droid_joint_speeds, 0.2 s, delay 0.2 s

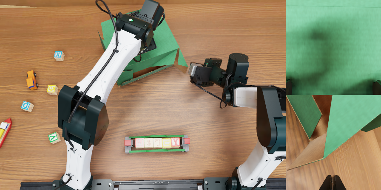R joints 0 113 45 33 -39 -74, 439 -149 66, 65 62 -45, 69 -22 69, 0. L joints -27 125 116 -64 -18 -47, 462 70 160, 39 14 -91, 38 -93 2, 77. Camera 37 37 882, 33 1 -94, -2 -100 -1

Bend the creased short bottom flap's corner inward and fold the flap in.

[0.33, -0.11, -0.28, 0.25, 0.28, 0.21, 1.00, 0.00, 0.00, 0.00, 0.00, 0.00, 0.00, 0.21]
